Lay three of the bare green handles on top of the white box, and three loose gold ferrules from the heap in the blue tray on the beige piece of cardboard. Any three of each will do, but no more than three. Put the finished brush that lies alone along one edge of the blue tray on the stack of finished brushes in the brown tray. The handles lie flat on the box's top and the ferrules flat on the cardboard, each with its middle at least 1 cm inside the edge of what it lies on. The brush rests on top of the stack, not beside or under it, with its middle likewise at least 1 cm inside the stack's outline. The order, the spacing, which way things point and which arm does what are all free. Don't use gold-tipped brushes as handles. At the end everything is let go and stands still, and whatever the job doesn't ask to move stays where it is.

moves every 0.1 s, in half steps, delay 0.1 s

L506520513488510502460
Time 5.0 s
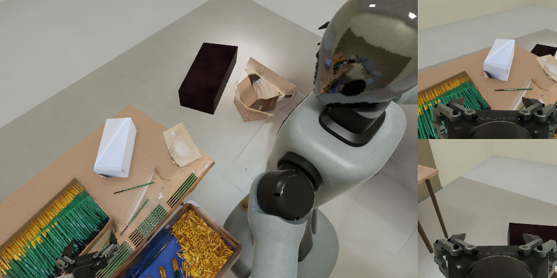C558 R613691492421558519524500597102e692660391 L422690292477559578596502527101e524666219

L512538523473520502460
L518544536469526502460e463432489
L518544534470526504460e461428492
L516546530468526504460
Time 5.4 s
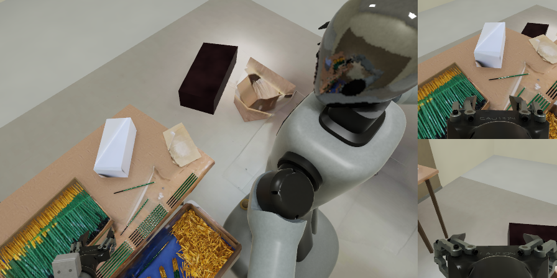C558 R613691492421558519524500597102e692660391 L424697295486571569599507513054e519659218

L517544532470526504471
L518544534470526504487
L520546534470526504500e449452511
L522546535469526502500e446452516
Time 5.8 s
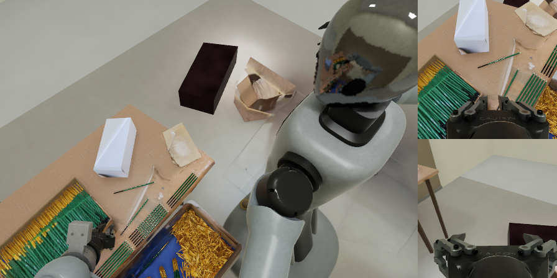C558 R613691492421558519524500597102e692660391 L426706301494585553599511494020e510650219

L517544532470526504500
L517544532470524504500
L519544532470524504500
L521546531469526502500
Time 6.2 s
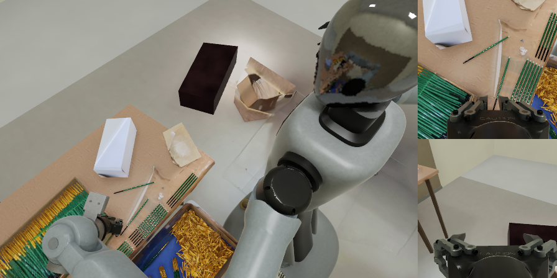C558 R613691492421558519524500597102e692660391 L429715307498594533596511475020e498643223

L521548531469526502500
L518548530469524502500
L517542526473522501500
L515530518481516500500
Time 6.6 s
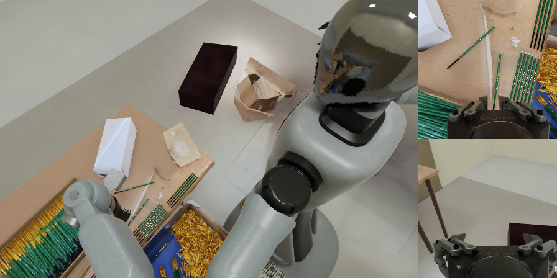C558 R613691492421558519524500597102e692660391 L432724312500599512590505457020e485640231

L509526509490510501500
L508526506492506501500
L506524506494504500500
L504518507496504499500
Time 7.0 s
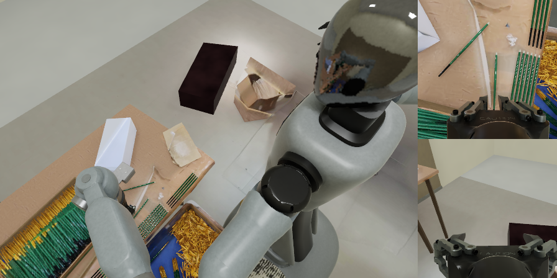C558 R613691492421558519524500597102e692660391 L433729314500600504587502451020e479639236

L503516503496504499500
L503516503
L503514503496502501500
L503514501
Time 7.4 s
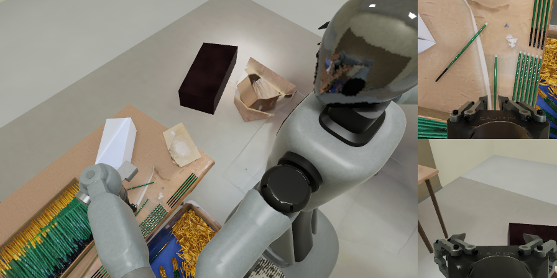C558 R613691492421558519524500597102e692660391 L433732315500600502586501449020e477639238

L504514505496504499500
L505510503
L503504501
hold
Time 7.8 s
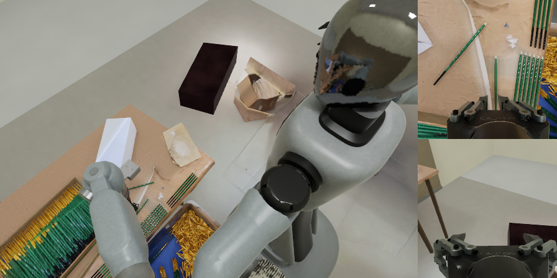C558 R613691492421558519524500597102e692660391 L434734316500600500585500447020e476639239

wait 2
L503506497
L507508496500498500500
L507510496
L506508498
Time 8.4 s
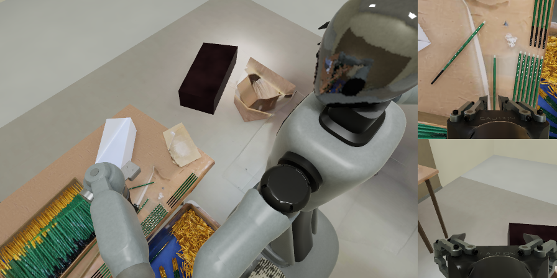C558 R613691492421558519524500597102e692660391 L434735315500600499585500448020e476639239

L502508499
L501508502
L503508501
L501506502
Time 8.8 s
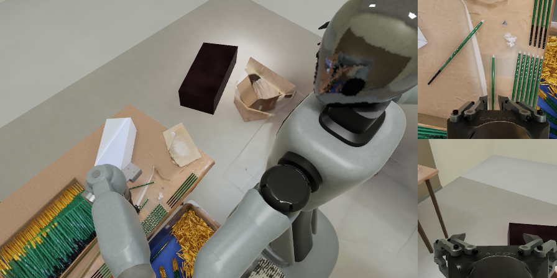C558 R613691492421558519524500597102e692660391 L435737315500600499585500448020e476639239

L500506500
L500504500
L501504502
L501504502
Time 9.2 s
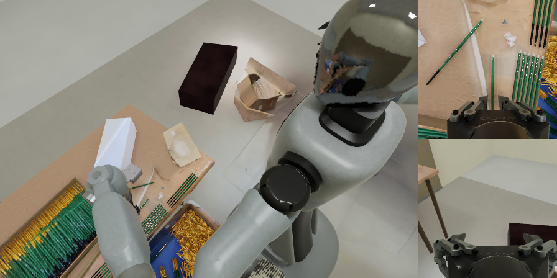C558 R613691492421558519524500597102e692660391 L435738315500600499586500448020e476639239

L501504502
L501504502
L499506503
L500506500
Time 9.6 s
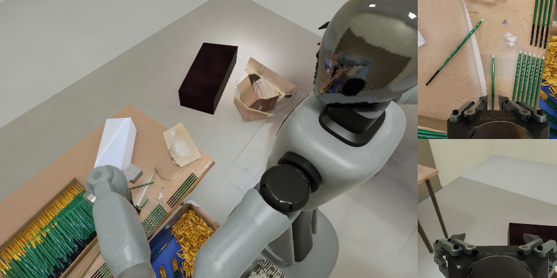C558 R613691492421558519524500597102e692660391 L435738315500600499586500448020e476639239

L500500500
hold
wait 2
L500500500500500500481
L500500500500500500481
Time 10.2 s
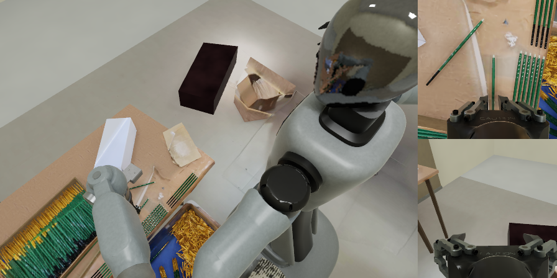C558 R613691492421558519524500597102e692660391 L435738315500600500586500448015e476639239

L500500500500500500489
hold
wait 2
L500492500
L500484500
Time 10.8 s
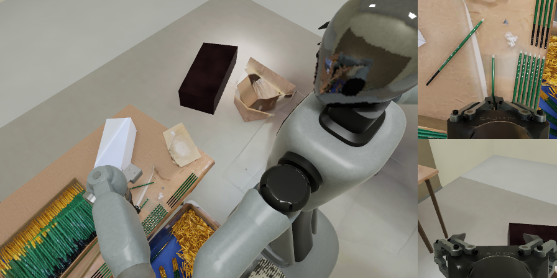C558 R613691492421558519524500597102e692660391 L435738315500600499586500448003e476639239

L499470503
L497458503
L497470505
L497488505
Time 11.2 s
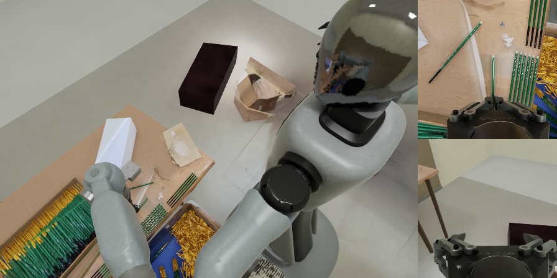C558 R613691492421558519524500597102e692660391 L435733315500600499586499448003e477639239

L499496503
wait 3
L497462505500494500498
L495424510500486500498
L487404523503484503498
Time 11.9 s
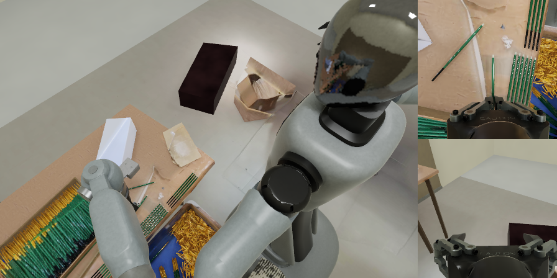C558 R613691492421558519524500597102e692660391 L435728315501600498587499451003e477639238

L485406530506482504498
L490442522501490502498
L484456535497490497498e466444539
L478454554494486494498e455380568
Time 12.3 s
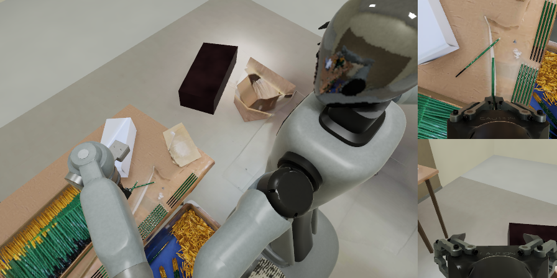C558 R613691492421558519524500597102e692660391 L433712321499600502592502460003e475635241

L456454565496482501498e467292604
L450470552492478503498e482292618
L444478540491476505498e490346611
L449490542496482506498
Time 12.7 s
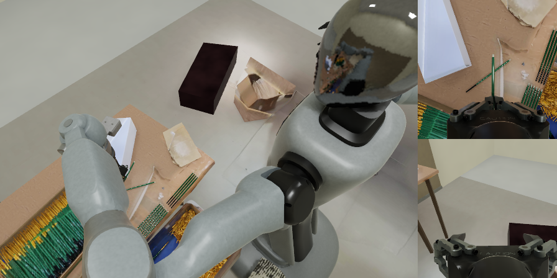C558 R613691492421558519524500597102e692660391 L428705335501600501595499469003e469608258

L463504554498486501498
L464502556498488501498e486460591
L461498561499488503498
L461500559499486503498
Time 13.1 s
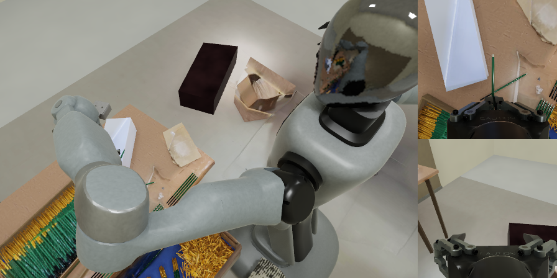C558 R613691492421558519524500597102e692660391 L422705347501600500598499479003e466596277

L465502560501488502498
L463498561499488503498
L464502563498486501498e499486597
L461500559499488503498
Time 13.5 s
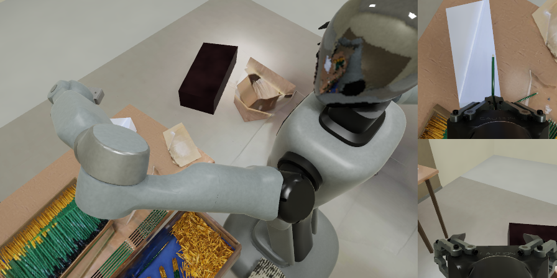C558 R613691492421558519524500597102e692660391 L416705360501600500599499488003e464593293

L458506558499488503498
L462510563501486502498e501508592
L465508560501488502498
L472504528499494503498
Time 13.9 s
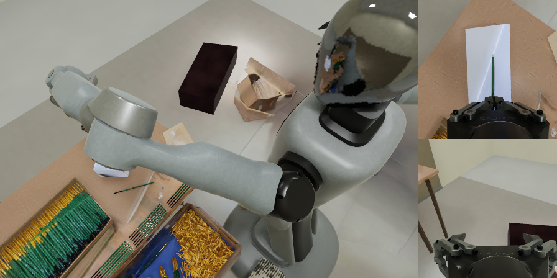C558 R613691492421558519524500597102e692660391 L410707373501600500600499496003e464594311

L484518516499496503498e506506544
L490530516e508504548
L491536511498498501498
L487530506
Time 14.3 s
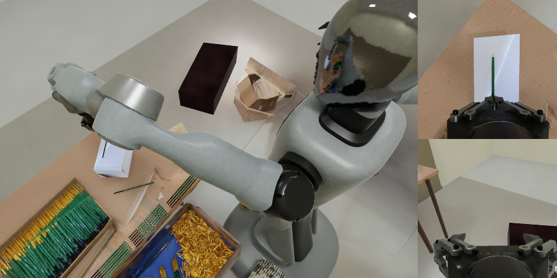C558 R613691492421558519524500597102e692660391 L408710377500600500600500499003e465595321

L488522508e508506535
L493516511e514498542
L491512505
L492512501
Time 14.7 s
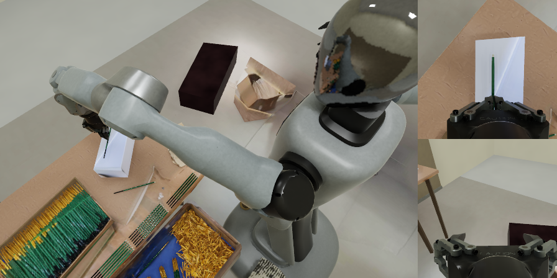C558 R613691492421558519524500597102e692660391 L407714379501600500600499500003e466597326

L496514501
L498514501e513498532
L498516501e516498535
L494510496
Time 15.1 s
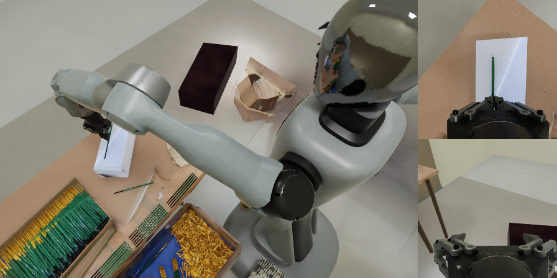C558 R613691492421558519524500597102e692660391 L406717380501600501600499500003e466597329

L497506497
hold
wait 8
L500500500500498500514
L500500500500498500508
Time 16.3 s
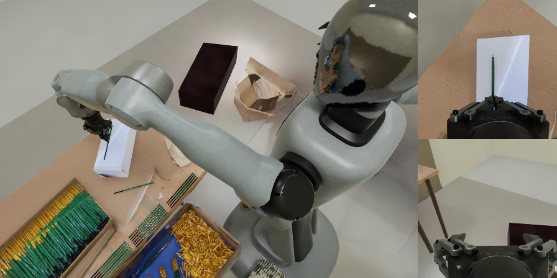C558 R613691492421558519524500597102e692660391 L406718379500600500600500500004e467597332

L499500498500500500505
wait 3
L500492500
L500484500
L510470478500508500500
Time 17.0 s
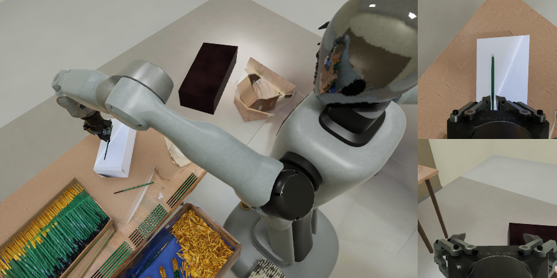C558 R613691492421558519524500597102e692660391 L406717379500600500600500500011e468596331

L522462457500516500500e526446477
L533478441500518500500e526444464
L541498432497516499500
L539506439499514498500
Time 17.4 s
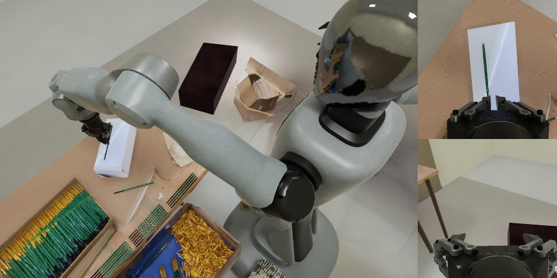C558 R613691492421558519524500597102e692660391 L409712371499600500599501490011e471588326

L535502440499514498500
L538500437499516498500
L534502442499514498500
L535504442499514498500
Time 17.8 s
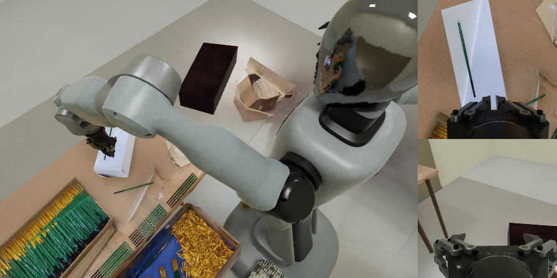C558 R613691492421558519524500597102e692660391 L416712358499600500598501479011e474582317

L537504439502516499500
L535502442501514497500
L537508441499514498500
L537510439500516500500e508488441
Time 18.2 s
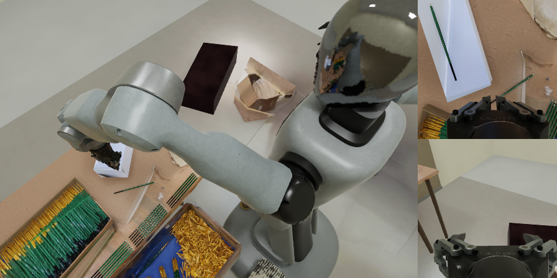C558 R613691492421558519524500597102e692660391 L421712347499600500595501468011e477577308

L534512444499514498500e506492441
L537518448501512497500
L534520444502516499500
L534520444501514497500
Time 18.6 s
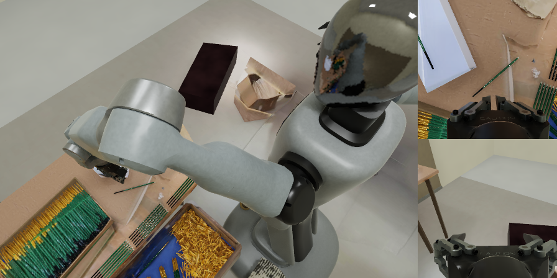C558 R613691492421558519524500597102e692660391 L427715335499600500591501458011e478575299

L534526449499514498500
L533530447500516500500
L534528451499514498500e501506460
L532530451501512497500e497508459
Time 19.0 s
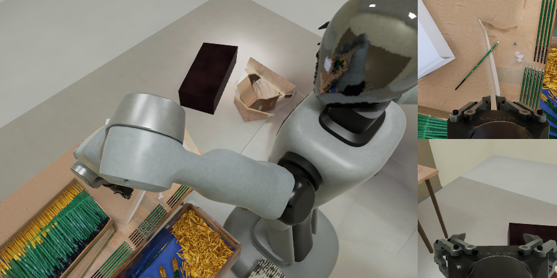C558 R613691492421558519524500597102e692660391 L433720324499600499586501448011e479575292

L529532454502514499500
L530532456499512498500
L520520477499508498500
L511520484
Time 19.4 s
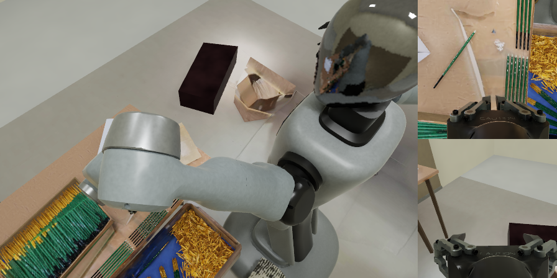C558 R613691492421558519524500597102e692660391 L438726315499600499581500441011e479576287

L510522486502502499500
L515524482e490514482
L513520487
L509516491500502500500
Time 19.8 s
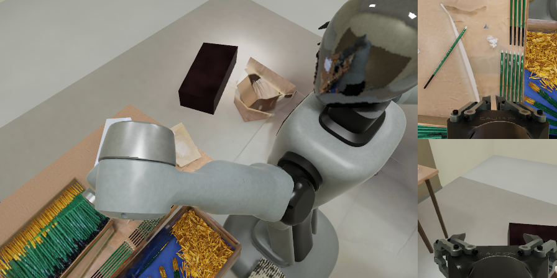C558 R613691492421558519524500597102e692660391 L439730312500600500580500440011e477578285

L506512492
L506512492
L506512494
L508512493
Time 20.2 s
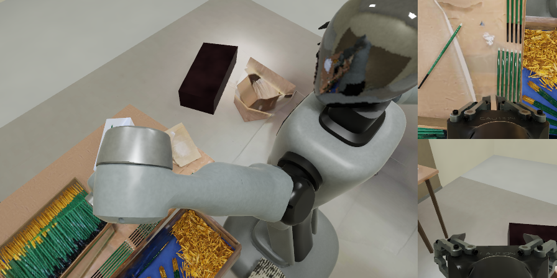C558 R613691492421558519524500597102e692660391 L440733311499600500579501439011e476579284

L508512493
L504508494
L503504497
hold
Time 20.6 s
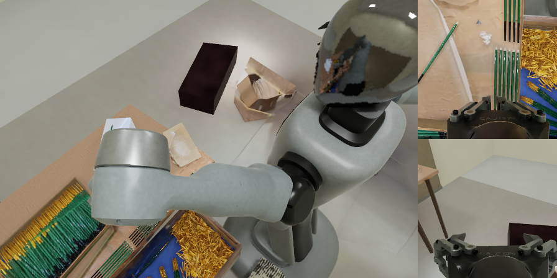C558 R613691492421558519524500597102e692660391 L441734310499600500579500439011e476580284

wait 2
L502506499
L502510499
L501512502
L499506503
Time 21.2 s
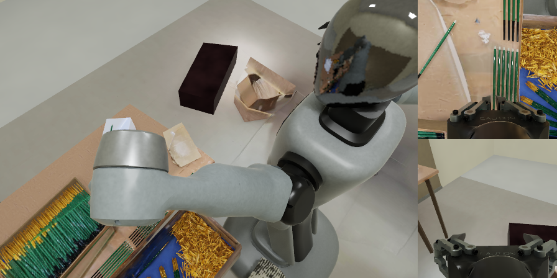C558 R613691492421558519524500597102e692660391 L441736309500600500579500439011e475581284

L497506503
L497506503
L497508503
L497506503
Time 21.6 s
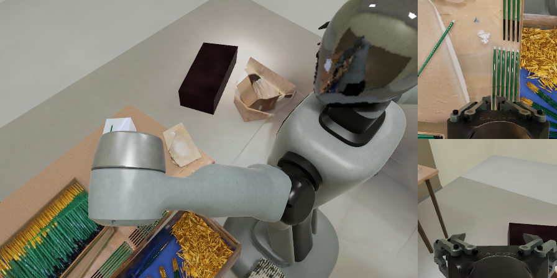C558 R613691492421558519524500597102e692660391 L441737309500600500579500439011e474582284

L497506503
L497504503
L496502501
L496502501
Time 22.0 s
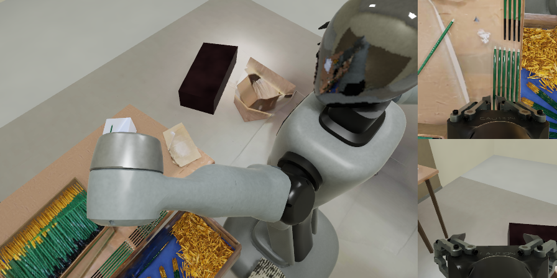C558 R613691492421558519524500597102e692660391 L441738309500600500579500439011e473583284

L499504503
L499504503
L500500500
hold
L500498500
hold
L500498500500500500489
L501498502500500500489
L501498502500500500495
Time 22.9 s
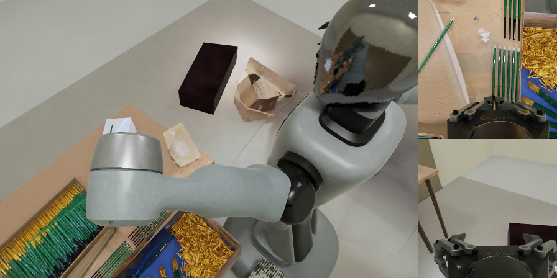C558 R613691492421558519524500597102e692660391 L441738309500600499579500439004e473583284

hold
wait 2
L500492500
L498484501
L498472501
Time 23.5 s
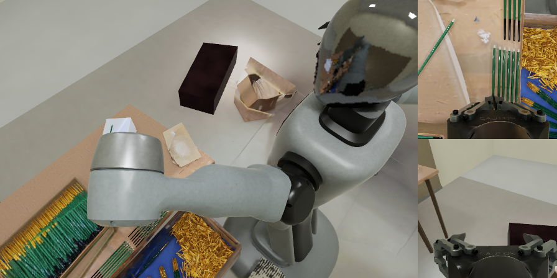C558 R613691492421558519524500597102e692660391 L441737309500600500579500439003e474582284

L500462500
L500474500
L501494497
L503502497
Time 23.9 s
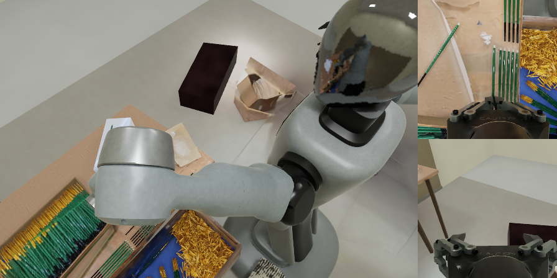C558 R613691492421558519524500597102e692660391 L441732309499600500579500439003e477578284

hold
hold
L488480527500490500498
L477458556500482500498
L459442579501480502498
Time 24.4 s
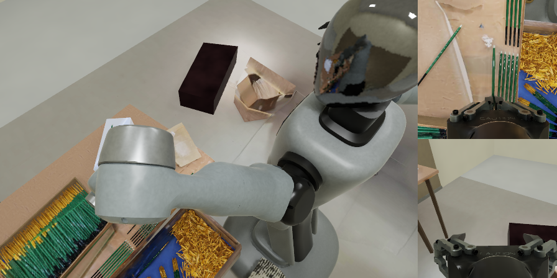C558 R613691492421558519524500597102e692660391 L441730312501600499582499443003e478578285

L457438580501478502498
L455438580501476502498
L458440582501476502498e499498522
L459452575499480503498e492504521
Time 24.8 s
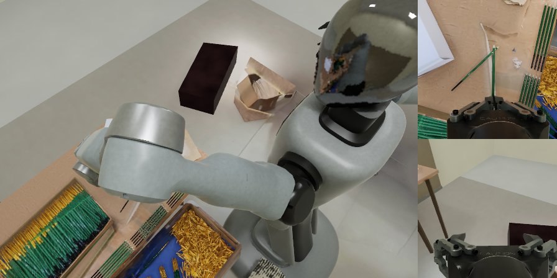C558 R613691492421558519524500597102e692660391 L434717328501600500591499458003e479575291

L464462569501482502498
L469470559501484502498
L468476561501484502498
L467484566500484500498
